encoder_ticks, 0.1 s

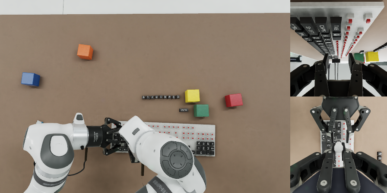R joints 23 2 23 -124 18 141 -52, 385 63 148, 2 34 -94, 100 -5 0, 15. L joints -8 -3 -19 -146 -83 129 -44, 390 82 66, -4 -82 -57, 100 -5 1, 42. Camera 457 4 867, 11 0 -99, -1 -100 0
2312,2065,2313,634,2251,3651,1456,15,1960,2018,1833,389,1109,3510,1549,42

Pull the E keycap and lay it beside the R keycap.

2312,2069,2313,637,2251,3654,1455,0,1949,1998,1830,389,1120,3514,1510,42
